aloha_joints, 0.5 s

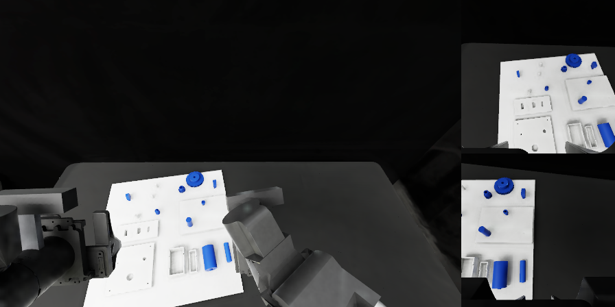R joints 36 95 83 -42 16 22, 343 -35 154, 61 11 -78, 17 -99 0, 32. L joints 1 72 72 -43 -1 -1, 333 257 217, 73 2 -68, 3 -100 0, 74. Camera 217 17 621, 65 -3 -76, -2 -100 2
[0.017, 1.258, 1.254, -0.743, -0.009, -0.012, 1.00, 0.635, 1.665, 1.454, -0.739, 0.279, 0.376, 0.43]

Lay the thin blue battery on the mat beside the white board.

[0.017, 1.258, 1.254, -0.743, -0.009, -0.012, 1.00, 0.679, 1.798, 1.411, -0.641, 0.277, 0.419, 0.44]
